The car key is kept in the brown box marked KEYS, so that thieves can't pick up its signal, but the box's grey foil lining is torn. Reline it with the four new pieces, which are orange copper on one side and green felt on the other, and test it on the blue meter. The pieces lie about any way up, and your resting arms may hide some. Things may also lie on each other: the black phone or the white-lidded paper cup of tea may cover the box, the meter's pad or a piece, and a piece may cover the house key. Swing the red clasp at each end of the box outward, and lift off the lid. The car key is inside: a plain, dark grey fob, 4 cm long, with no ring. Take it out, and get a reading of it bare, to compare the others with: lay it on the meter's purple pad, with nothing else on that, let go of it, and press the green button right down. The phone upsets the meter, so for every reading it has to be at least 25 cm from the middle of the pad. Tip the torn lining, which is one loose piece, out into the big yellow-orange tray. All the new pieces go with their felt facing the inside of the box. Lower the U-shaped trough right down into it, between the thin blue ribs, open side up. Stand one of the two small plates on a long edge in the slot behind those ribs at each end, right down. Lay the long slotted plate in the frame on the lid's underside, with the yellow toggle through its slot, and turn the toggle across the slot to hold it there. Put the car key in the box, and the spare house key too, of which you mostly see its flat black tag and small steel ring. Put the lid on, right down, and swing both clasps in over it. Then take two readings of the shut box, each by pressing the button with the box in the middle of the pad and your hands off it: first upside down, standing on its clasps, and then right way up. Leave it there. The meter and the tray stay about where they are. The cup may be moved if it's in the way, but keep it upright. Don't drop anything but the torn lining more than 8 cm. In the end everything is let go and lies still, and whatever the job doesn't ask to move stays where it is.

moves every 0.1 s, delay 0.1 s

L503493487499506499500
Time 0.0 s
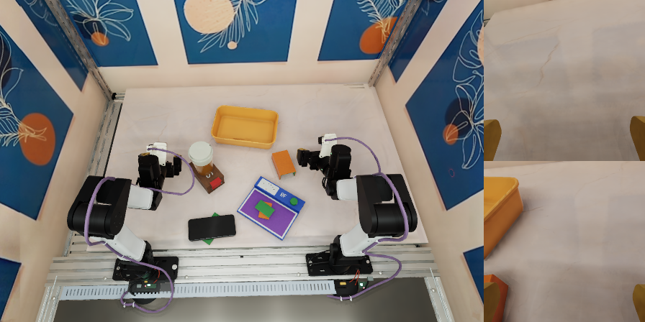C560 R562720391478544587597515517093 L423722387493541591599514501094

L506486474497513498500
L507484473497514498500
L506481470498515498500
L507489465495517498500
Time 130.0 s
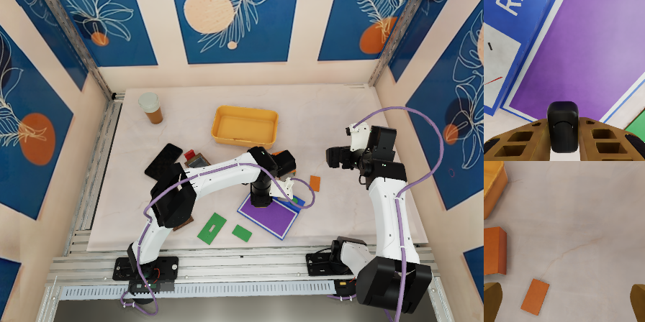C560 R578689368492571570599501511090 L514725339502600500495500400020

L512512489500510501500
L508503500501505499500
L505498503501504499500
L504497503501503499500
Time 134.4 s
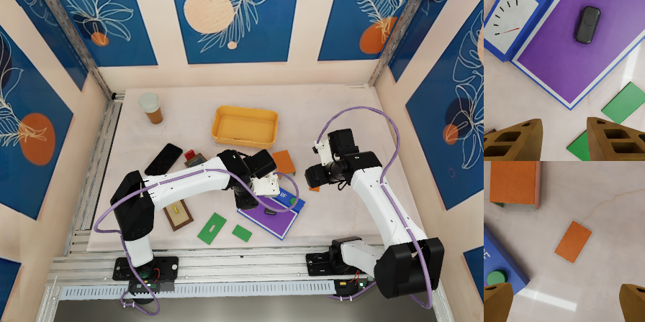C560 R559706354491594534594497533072 L500710338517598512519508402032

R444545464470480490490 L429473512509467482500
R462543472478486491490 L430473512511469482500
R481539478485492493490 L431472514513471481500
R495523486492498496490 L435475514513471479500
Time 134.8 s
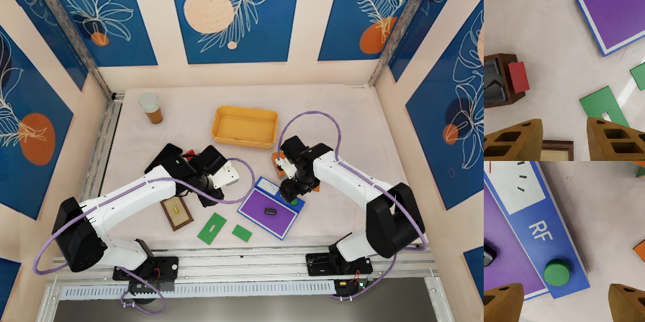C560 R542721346496600505584500554057 L473705341522594525554510416032

R500514489495500498490 L438479514511472478500
R502510489496501498490 L440485515511473479500
R503510488496501498490 L442488516512475480500
R501516492497501499490 L447495514510476486500
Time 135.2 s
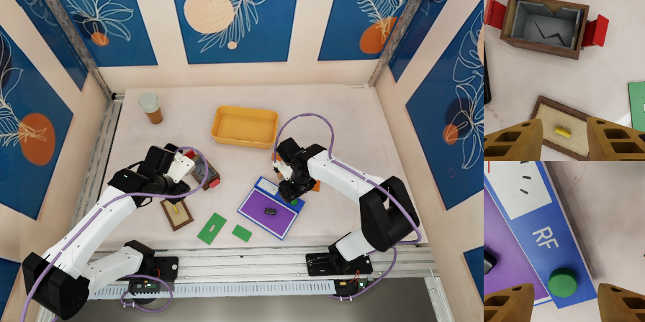C560 R540723346497600504584501554043 L446703345523588542583505445032

R498521496499500500490 L452499512508479492500
R500524493497500499490 L476495510507490496500
R503524488495500498490 L493491508508499497500
R503517488495500498490 L506488507509505498500
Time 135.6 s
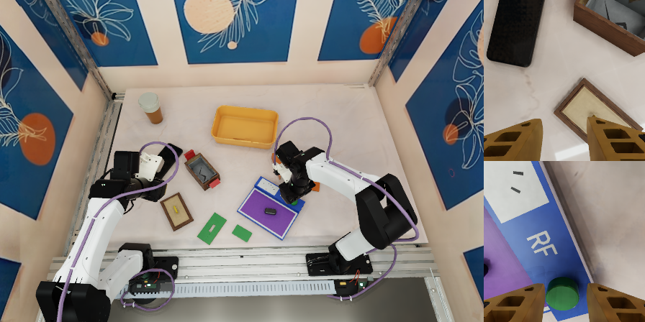C560 R540728346497600503584501553028 L429705347515586548596500471032

R503511489496500498490 L508488507509506498500
R503508490497500498490 L507488507508505498500
R504508490496500497491 L507488506508505498500
R505508489496500497492 L506490505507504499500
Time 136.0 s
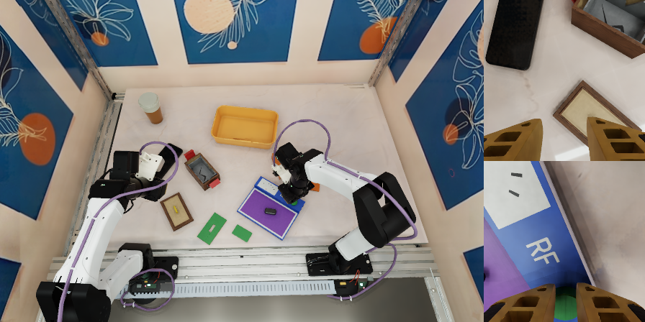C560 R540729346496600504585501553013 L430705347517585549595499469032

R505508488495500497494 L504492504506503499500
R505508488495500497495 L502496502503501499500
R505506489496499497500
R504505490496499498500
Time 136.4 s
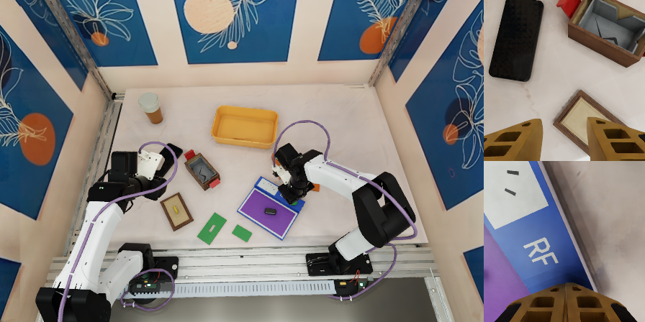C560 R540730346497600504585500553000 L431702349519582554594500467032

R504506490496499498500
R504505490496500498500
R505505490496500498500
R505505490496500498500
R505505490496500498500
R504505490496500498500
R504505490496500498500
R505505490496500498500
R505505490495500498500
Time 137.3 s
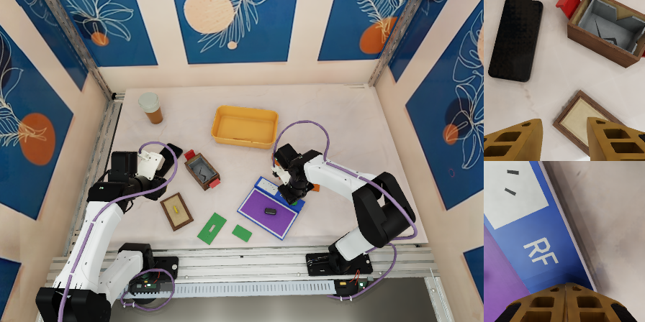C560 R540730346498600504585499553000 L431702349519582554594500467032

R505505490495500498500
R503486490497500499500
R501467489498501500500
R486461485503503504500
R470457485510505509500
R457460486516504513511
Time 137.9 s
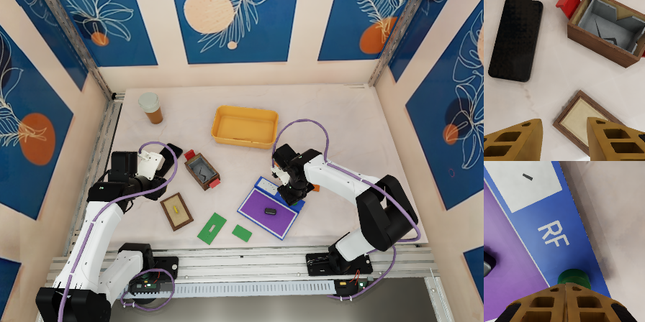C560 R537724341497600505584500554000 L431702349519582554594500467032

R453464490518504514511
R451468497521504516525
R448469504523505517519
R442468512526504521530
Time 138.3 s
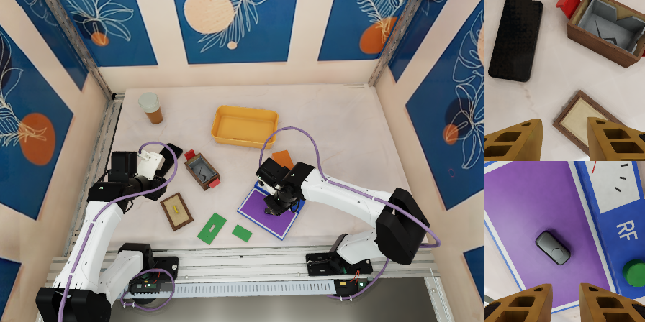C560 R524719334489598515582501557023 L431702349519582554594500467032

R439467517528503523521
R436466524529503525532
R435465528529503526523
R433465532529502527533
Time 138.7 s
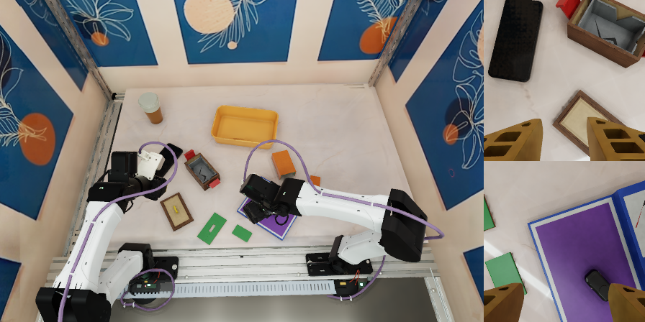C560 R508715333474590534580501560065 L431702349519582554594500467032

R433468533529501526522
R435468535528500526511
R436466538529499527500
R440466543529499527500
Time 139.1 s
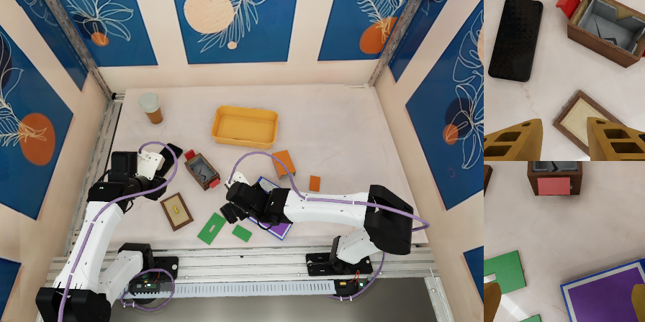C560 R492714339459576551579501562092 L431702349519582554594500467032

R443466545528499526500
R453477547524500521500
R463487549521501516500
R467488552520502517500
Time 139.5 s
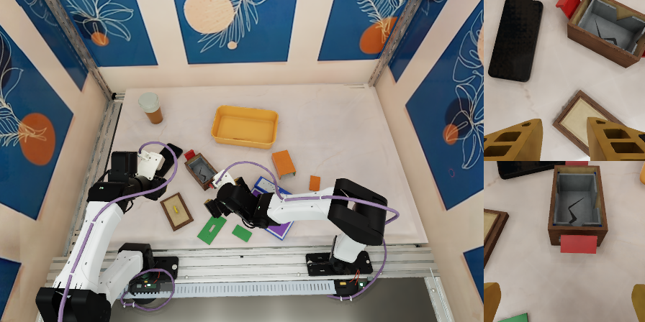C560 R478718347448561560576500565092 L431702349519582554594500467032

R465485554521501520500
R463481548521500523500
R462477543520499525500
R467465532517499523500
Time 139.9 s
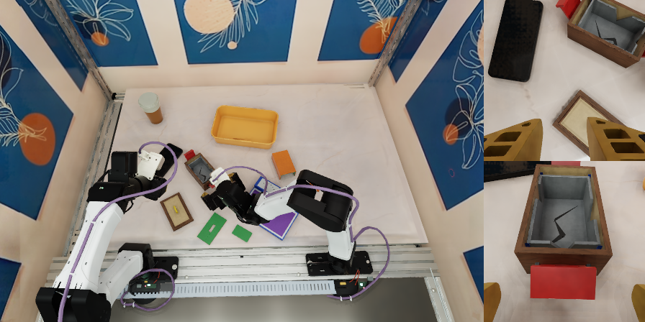C560 R473730358447552567577497564092 L431702349519582554594500467032

R472454524514499521500
R476447519512499519500
R479451517511499516500
R483457516509499514500
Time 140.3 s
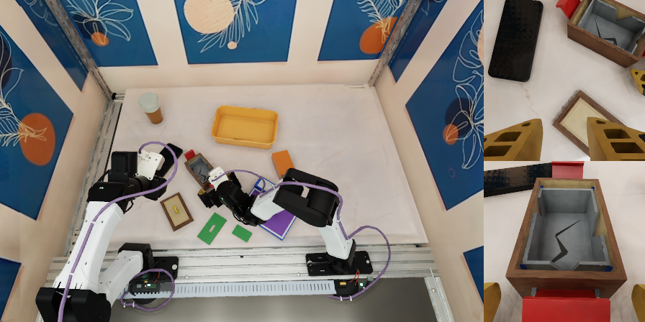C560 R470730361443544569577499564092 L431702349519582554594500467032

R484460515508499512500
R487465513507500511500
R491474508505500508500
R496483503503500505500
